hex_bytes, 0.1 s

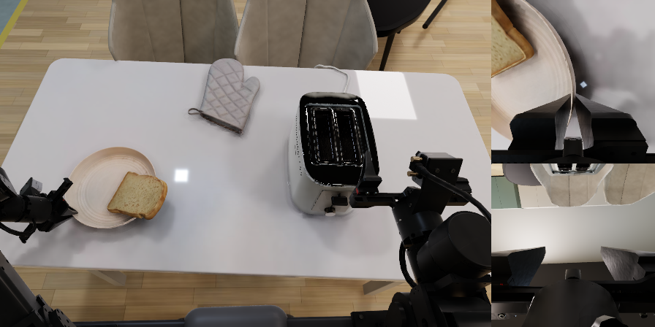R 247 435 266, -3 11 99, -100 -4 -2, 84. L -408 758 294, 31 90 29, -63 43 -65, 6. Camera 791, 2 86 50, 100 -2 0

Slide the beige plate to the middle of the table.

8008008008008008000008097E6805800800800FF1
